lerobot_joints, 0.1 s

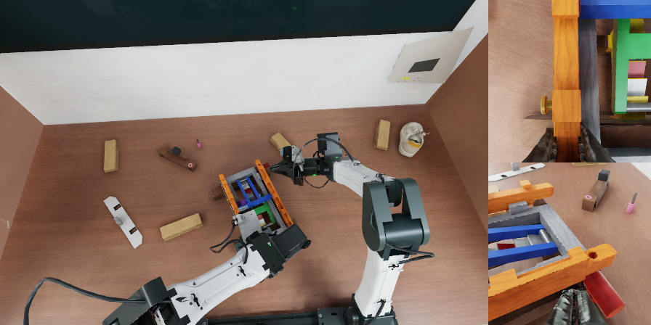R joints 2 122 74 -10 -68 -58, 437 -76 116, 17 93 -33, 99 -16 4, 0. L joints -61 97 62 -49 -31 -79, 228 22 107, 49 17 -85, 34 -94 1, 14. Camera 57 43 865, 48 -3 -88, -7 -100 -1
{"right_j1.pos": 2.5, "right_j2.pos": 121.7, "right_j3.pos": 74.4, "right_j4.pos": -10.3, "right_j5.pos": -67.7, "right_j6.pos": -57.8, "right_grip.pos": 0, "left_j1.pos": -60.9, "left_j2.pos": 97.1, "left_j3.pos": 62.4, "left_j4.pos": -49.5, "left_j5.pos": -30.9, "left_j6.pos": -79.1, "left_grip.pos": 16}

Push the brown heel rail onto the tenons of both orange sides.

{"right_j1.pos": 3.9, "right_j2.pos": 120.8, "right_j3.pos": 71.2, "right_j4.pos": -7.6, "right_j5.pos": -66.1, "right_j6.pos": -54.4, "right_grip.pos": 0, "left_j1.pos": -60.9, "left_j2.pos": 97.1, "left_j3.pos": 62.4, "left_j4.pos": -49.5, "left_j5.pos": -30.9, "left_j6.pos": -79.1, "left_grip.pos": 0}
